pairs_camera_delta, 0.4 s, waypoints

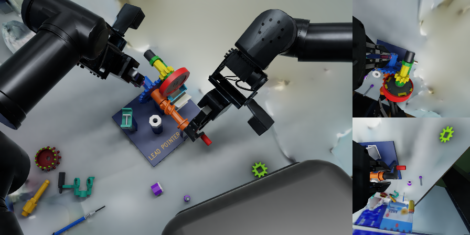R 51 23 761, -48 61 64, -57 34 -75, 32. L -106 -100 778, 32 25 91, 82 42 -40, 11. Camera 907, 0 -25 -97

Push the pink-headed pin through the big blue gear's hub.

R: position x=+9 y=-9 z=-7 rotation rx=+0.2 ry=+0.3 rz=+0.0 grip=+1 | L: rotation rx=+0.0 ry=+0.0 rz=-0.1 grip=-11
